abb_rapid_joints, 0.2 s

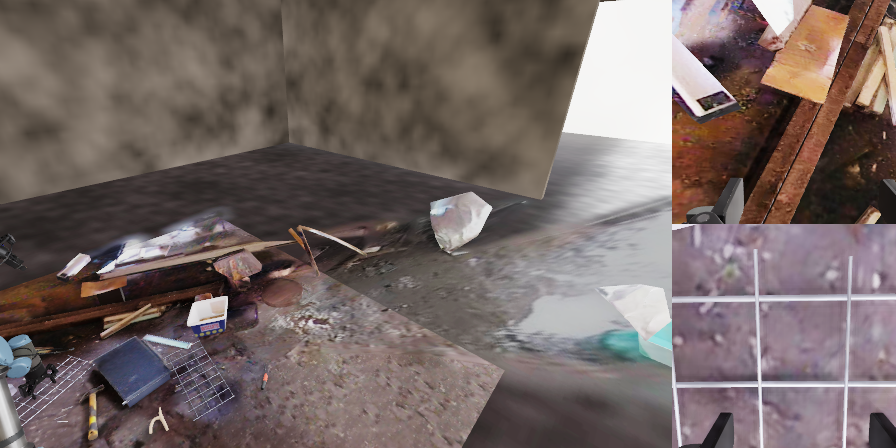R joints -12 -118 -107 -46 90 -37, 248 55 5, 0 0 -100, 91 41 0, 87. L joints -46 -55 -109 -85 73 40, 376 535 441, 48 1 -87, 0 -100 -2, 87. Camera 373 -1721 1436, 66 60 -44, 67 -74 0
T_ROB_R: MoveAbsJ [-11.8,-118.0,-107.4,-46.2,89.9,-36.5], vmax, fine, tool0;
T_ROB_R: g_MoveTo 87.0;
T_ROB_L: MoveAbsJ [-46.3,-54.5,-108.8,-85.1,72.6,40.2], vmax, fine, tool0;
T_ROB_L: g_MoveTo 87.4;

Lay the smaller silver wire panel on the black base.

T_ROB_R: g_MoveTo 47.6;
